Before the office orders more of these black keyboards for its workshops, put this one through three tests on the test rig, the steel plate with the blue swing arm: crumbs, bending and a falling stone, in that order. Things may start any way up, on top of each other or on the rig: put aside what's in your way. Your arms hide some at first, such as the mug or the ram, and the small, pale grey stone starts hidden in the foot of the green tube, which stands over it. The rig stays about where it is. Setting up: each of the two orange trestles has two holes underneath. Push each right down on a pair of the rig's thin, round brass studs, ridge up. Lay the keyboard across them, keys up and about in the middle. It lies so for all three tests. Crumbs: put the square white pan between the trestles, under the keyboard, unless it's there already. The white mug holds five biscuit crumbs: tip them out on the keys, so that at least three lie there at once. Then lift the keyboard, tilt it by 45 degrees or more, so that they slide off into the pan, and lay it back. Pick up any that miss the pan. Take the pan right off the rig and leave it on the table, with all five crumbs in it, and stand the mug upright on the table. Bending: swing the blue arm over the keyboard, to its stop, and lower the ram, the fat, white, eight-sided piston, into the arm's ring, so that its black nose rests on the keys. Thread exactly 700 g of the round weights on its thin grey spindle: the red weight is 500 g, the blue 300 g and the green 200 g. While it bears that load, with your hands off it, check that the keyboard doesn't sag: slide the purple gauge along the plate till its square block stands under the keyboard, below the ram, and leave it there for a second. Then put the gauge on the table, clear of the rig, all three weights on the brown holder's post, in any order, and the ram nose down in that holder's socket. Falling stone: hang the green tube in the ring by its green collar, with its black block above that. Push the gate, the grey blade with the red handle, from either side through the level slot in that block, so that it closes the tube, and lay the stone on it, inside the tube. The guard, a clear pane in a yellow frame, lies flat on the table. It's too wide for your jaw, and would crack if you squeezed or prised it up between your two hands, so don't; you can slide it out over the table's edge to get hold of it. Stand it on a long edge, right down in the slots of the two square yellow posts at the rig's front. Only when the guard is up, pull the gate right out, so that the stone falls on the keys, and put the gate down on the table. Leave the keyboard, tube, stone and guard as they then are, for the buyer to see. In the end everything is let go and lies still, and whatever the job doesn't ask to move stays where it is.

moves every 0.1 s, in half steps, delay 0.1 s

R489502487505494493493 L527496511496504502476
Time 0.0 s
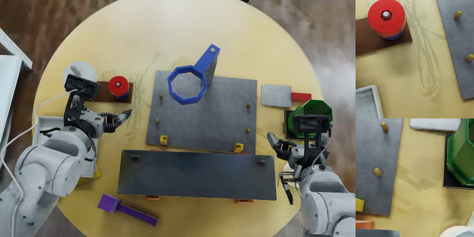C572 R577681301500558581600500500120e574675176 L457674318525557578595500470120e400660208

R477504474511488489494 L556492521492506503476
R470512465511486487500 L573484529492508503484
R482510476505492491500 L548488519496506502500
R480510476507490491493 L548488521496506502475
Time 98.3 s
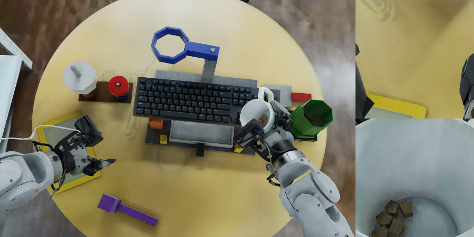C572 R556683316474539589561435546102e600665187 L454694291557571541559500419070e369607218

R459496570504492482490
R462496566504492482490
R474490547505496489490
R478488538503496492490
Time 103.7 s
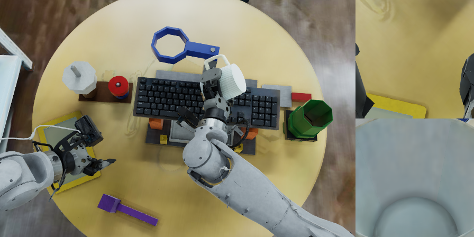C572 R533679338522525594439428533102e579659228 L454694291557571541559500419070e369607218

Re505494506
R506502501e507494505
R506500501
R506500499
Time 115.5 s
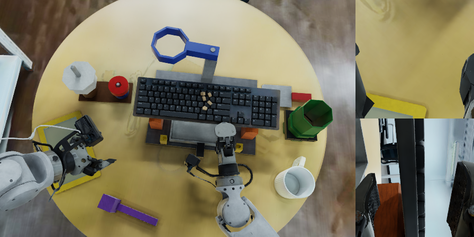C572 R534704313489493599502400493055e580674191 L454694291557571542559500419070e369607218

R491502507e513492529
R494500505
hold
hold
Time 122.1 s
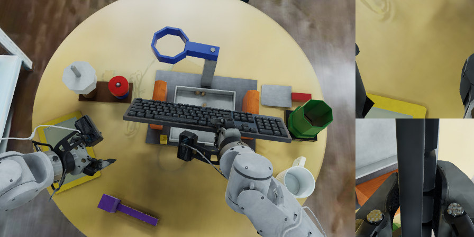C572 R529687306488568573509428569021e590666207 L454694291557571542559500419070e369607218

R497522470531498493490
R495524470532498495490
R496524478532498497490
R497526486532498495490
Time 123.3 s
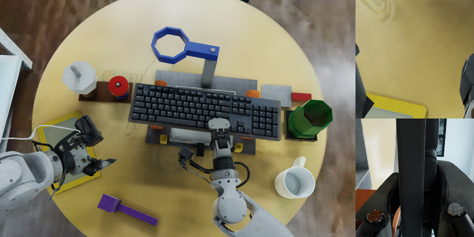C572 R530699316490506599501400506021e589668202 L454694291557571542559500419070e369607218

R503512528516500496490
R502510524514500497490
R502508520512500499490
R500506516510500499490
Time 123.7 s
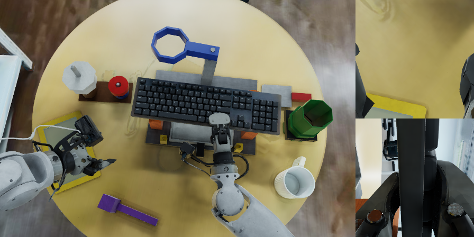C572 R531701321490497599500400497021e585669205 L454694291557571542559500419070e369607218

R499506514508500499490
R499504508
R498504504
R498508502
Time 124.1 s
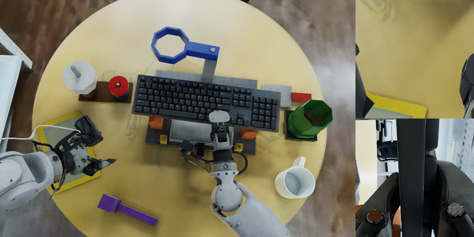C572 R531703323490494599500400494021e582670207 L454694291557571542559500419070e369607218

R498510502504500500490
R498506502
hold
hold
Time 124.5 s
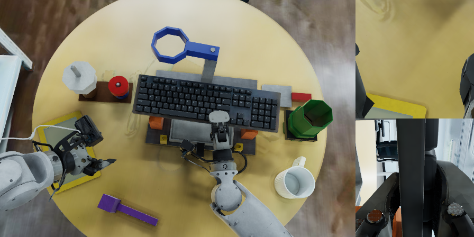C572 R531704323491492599499400492021e581670208 L454694291557571542559500419070e369607218

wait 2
R498500498500500500531
R498500498500500500531
R498500500500500500526
R502504500498500498508
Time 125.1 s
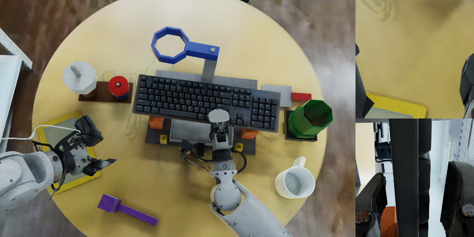C572 R531703323490492599500400491047e580670208 L454694291557571542559500419070e369607218

R502504500
R502502498
R502502498
hold
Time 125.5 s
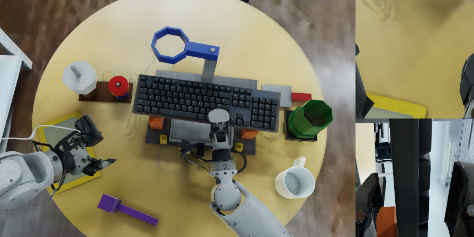C572 R531703323490492599499400492051e581670208 L454694291557571542559500419070e369607218

R505506469
R506506441
R503510445
R501506444498500502500
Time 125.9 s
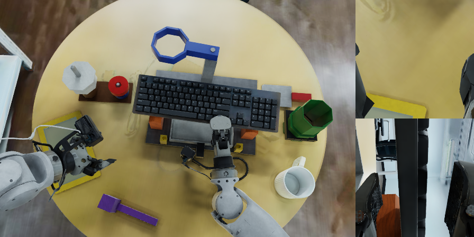C572 R532705316490493599499400493051e584670203 L454694291557571542559500419070e369607218

R502504434498500502500
R498506442
R481504450485494509500e532490479
R465500449474490519500e538486478
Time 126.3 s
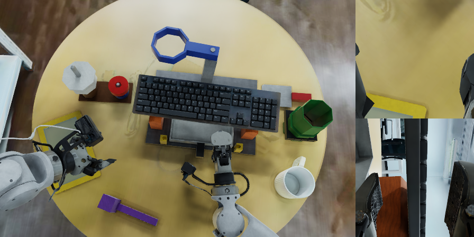C572 R531706305490497599502400498051e589670196 L454694291557571542559500419070e369607218

R454494444470488521500
R455494446470490521500
R455494448470490523500
R455494450470488523500
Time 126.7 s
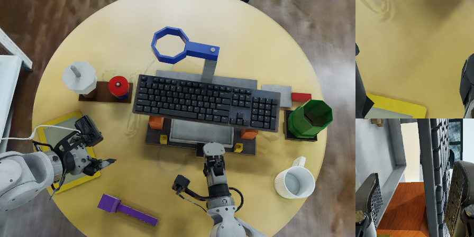C572 R522706294482517597517404520051e595668192 L454694291557571542559500419070e369607218

R457494450470490521500
R459492452470490521500
R457492452470490521500
R459490454472490521500
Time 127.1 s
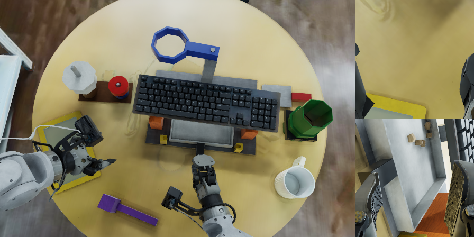C572 R515706285472533590527413541051e598666189 L454694291557571542559500419070e369607218

R459492452472490521500
R459492452470492521500
R459492454470492521500
R459490454472490523500
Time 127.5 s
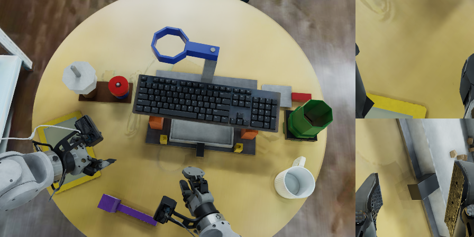C572 R505705274459549577536431563051e599665187 L454694291557571542559500419070e369607218

R459492454472490521500
R461494453470492521500
R460492456470492521500
R458492456472490521500
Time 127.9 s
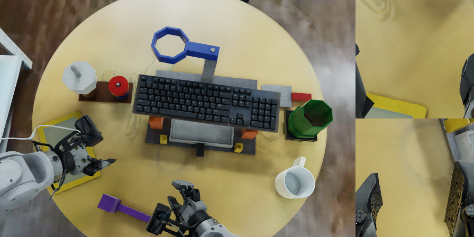C572 R496705263446557562540453579051e599666186 L454694291557571542559500419070e369607218

R458492456472490521500
R459492454470492521500
R476492476483496514500
R480494480487496511500
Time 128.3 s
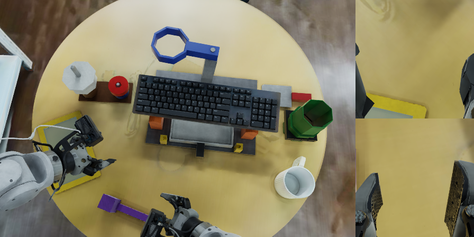C572 R489704255435560547540474588051e598666185 L454694291557571542559500419070e369607218

R475496474483494512500
R475496472481494512500
R487498487491498507500
R491500491492498505500
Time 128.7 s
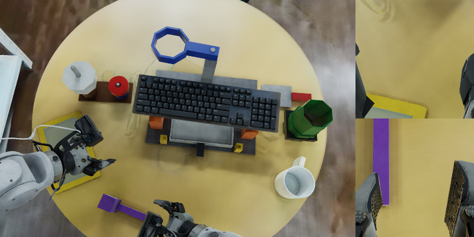C572 R485704250429559538538487591051e597667185 L454694291557571542559500419070e369607218

R489498487491498507500
R487498487491498507500
R489500491492498505500
R491498493494498505500
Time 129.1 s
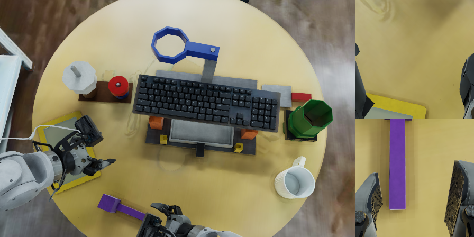C572 R482704247426559534537494593051e596667185 L454694291557571542559500419070e369607218

R493498493494498505500
R491498491492498505500
R493500493494498505500
R496500498
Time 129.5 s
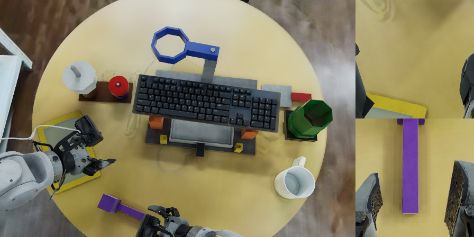C572 R480703245423557529535500594051e596668185 L454694291557571542559500419070e369607218

hold
hold
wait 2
R494528505
R486558505
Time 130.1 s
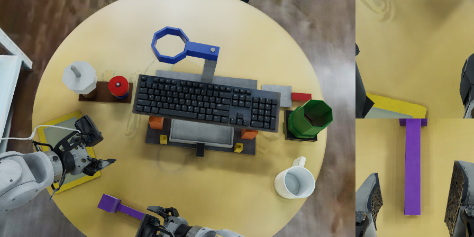C572 R480705246423557529535500593051e595668185 L454694291557571542559500419070e369607218

R484570502
R486560499
R490540501
R492534501
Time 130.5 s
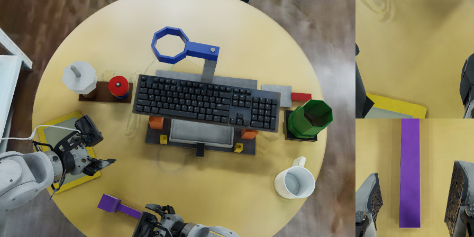C572 R477715246423557529536500593051e592670185 L454694291557571542559500419070e369607218

R492528501
R494528501
R496518500
R496514498
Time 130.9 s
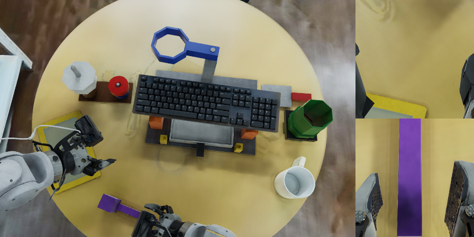C572 R476721247423557529536500593051e590671186 L454694291557571542559500419070e369607218

R494512501
R496514500
R496514500
R496514500
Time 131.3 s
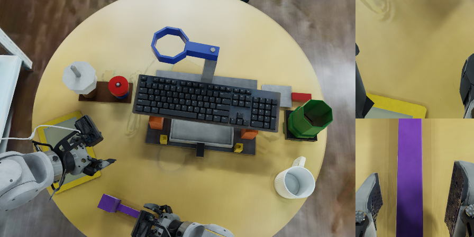C572 R476723247423557529536500593051e589671186 L454694291557571542559500419070e369607218

R496512500
R498506500500500500460
R498502498500500500460
R498500498500500500460
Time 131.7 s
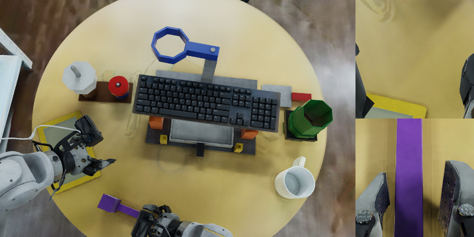C572 R475725247423557529536500593031e588671186 L454694291557571542559500419070e369607218

R500500500500500500479
R500500500500500500479
R500500498500500498479
hold
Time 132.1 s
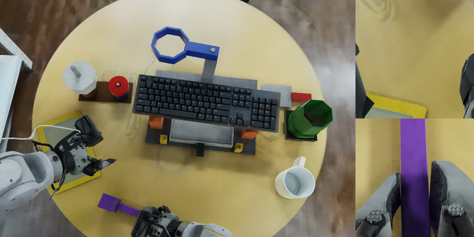C572 R475725247423557529536500593022e588672186 L454694291557571542559500419070e369607218

hold
hold
hold
R504472500
R508442501500502500490
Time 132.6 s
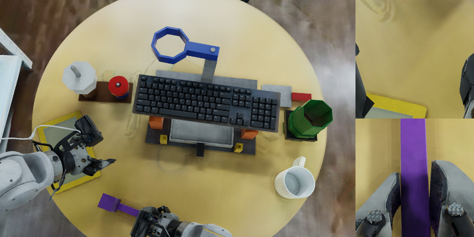C572 R475724246424559529535500594022e589671186 L454694291557571542559500419070e369607218

R505446506
R531470509502510504490
R561490508500518502490
R577494509500522500490
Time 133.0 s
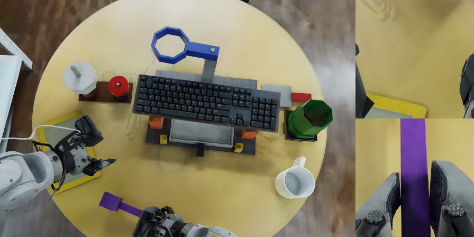C572 R480717247425558533540500592022e592670184 L454694291557571542559500419070e369607218

R545492506500514500490
R545494506500512500490 L526504501500508502500
R559494508500518502490 L553510505500514504500
R577498511500522500490 L571508509500518502500
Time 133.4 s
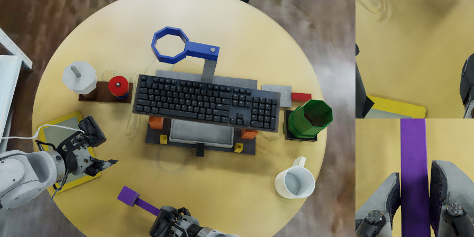C572 R491717249429558541550500586022e599665179 L457695290557572539556501417070e370610219

R549496505500514500490 L545502508500512500500
R549496505500514502490 L545502508500512500500
R561494508500518502490 L553510507498516504500
R577500509500520500490 L571510507500518502500
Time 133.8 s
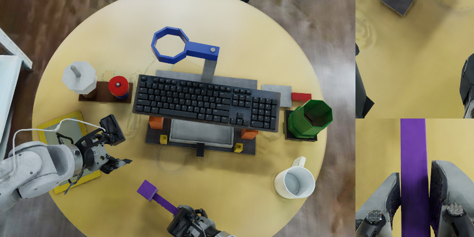C572 R505717250436558550562500578022e606659173 L469697291559574531546501411070e374623223

R547496506502512500490 L545504508502510500500
R549498505500514500490 L545506506500512500500
R561494510500518502490 L553510507498516504500
R577498511500520500490 L569510507498518504500
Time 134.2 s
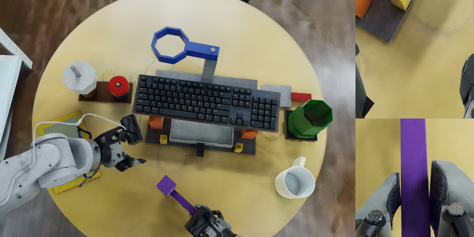C572 R517717251442558557570501571022e611653170 L479699292561575525537501407070e380633228

R549496507502512500490 L545504506500512502500
R549496505502514500490 L545506506500512502500
R561494508500518500490 L555512507500516504500
R575498509500520498490 L571510505498520502500
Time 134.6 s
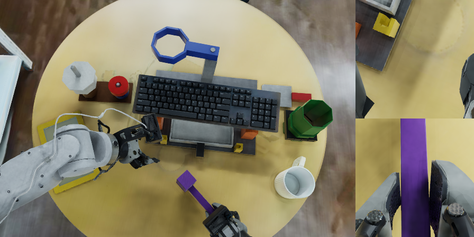C572 R528717252449558563578501562022e616647167 L489701293561577518527502404070e388640234

R547496508502514500490 L543506506500512502500
R549496505502514500490 L543506508500512502500
R563496508500518502490 L553512505498516504500
R577498511500520500490 L569510505498520504500
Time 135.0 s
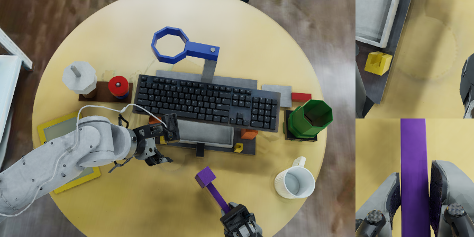C572 R540717254457558569585501553022e619641166 L500703294561578511516501401070e397645240

R549498507500512498490 L543506506500512504500
R549498505502512498490 L543506508500512502500e546516520
R563496508502518500490e511472491 L553512507500516504500e559518527
R573498509500520500490e511470493 L565508506500516502500
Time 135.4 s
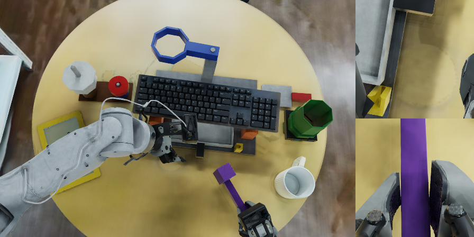C572 R552716255465557574590500543022e622635165 L510705295560580504505501400070e407648246

R551500505500514500490 L543506506500512502500
R541498506502510498490 L535508505498510504500
R539498506500510500490 L533508505498508504500
R539498506500510500490 L534504503500508502500
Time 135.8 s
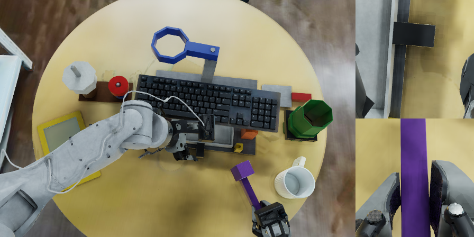C572 R560717255471558576593501535022e624631165 L517707296559581500499500400070e416649250

R533498507502508500490 L524504504500508502500
R525498506502506500490 L518504502500506502500
R520498504502506498490 L516502502500504500500
R518496504 L514502501500506500500
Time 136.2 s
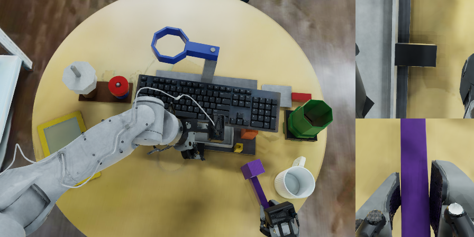C572 R566717256475558578595500530022e625628165 L522707296558581496494500400070e422649253

R516496504500504500490 L514502503
R517496506 L514502503500504502500
R517496506502504500490 L512502501
R513496505 L508502501
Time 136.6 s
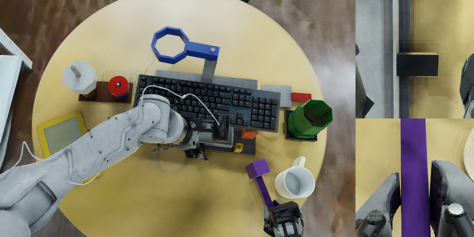C572 R569717256477558578596501528022e626627166 L525708296558582495491500400070e424648254

R506498503 L504502500e501488510
R504498504 Le499488510
R503496506 L496500502
R503496506
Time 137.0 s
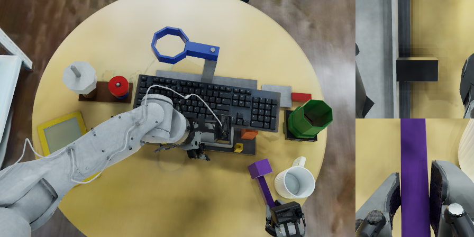C572 R570717256478558578596500527022e626626166 L526708296557582494490500400070e425647256

R500496504
hold
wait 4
L500528500
L500550500500502500500
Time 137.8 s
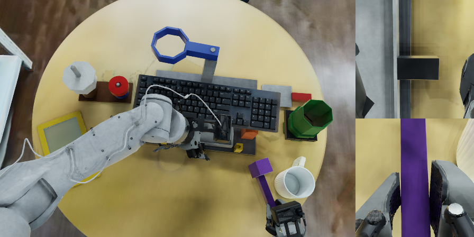C572 R570716257478558579596500527022e626626166 L526709297558581496491501400070e425647255

L498552496
L500542496
L502536496
L499534494
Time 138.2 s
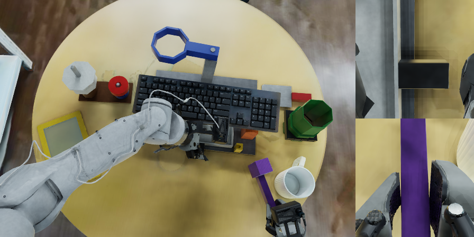C572 R570716257478558579596500527022e626626166 L525718297558582495490501400070e427649255

L499526494
L500522496e505494508
L502520496e505492510
L498518500
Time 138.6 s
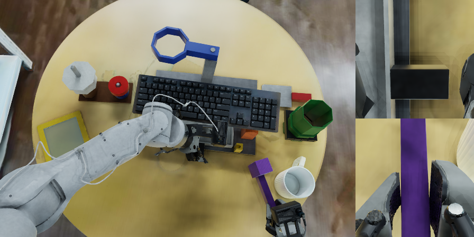C572 R570716257478558579596500527022e626626166 L526722296558581494490500401070e428649255

L498516500
L502516498
L502514498
L500510496500502500460
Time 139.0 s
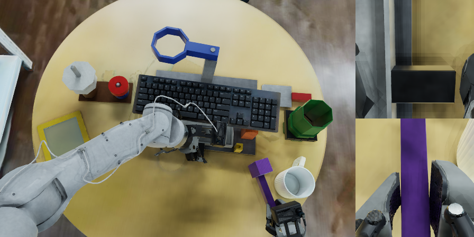C572 R570716257478558579596500527022e626626166 L525724297557582495490500400070e429649255

L502506496500502500460
L500504496500500502460
L500504498500500502460
L500504498500500500460
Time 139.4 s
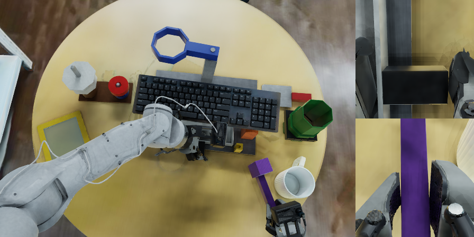C572 R570716257478558579596500527022e626626166 L526725297558582495490501401053e429649255

L500504498498500500460
L498504496
L498504498
L498504498
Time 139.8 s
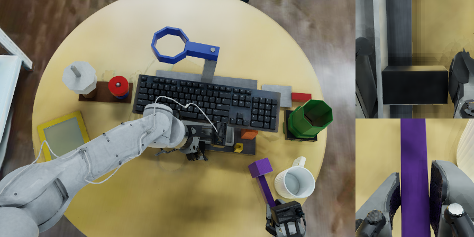C572 R570716257478558579596500527022e626626166 L526725297558581494490500401053e429649255

L498504496
L498504498
L498504498
L498504498
L498504498
L498496498
L498490500
L494488484
L489488471502502498490
L492488455
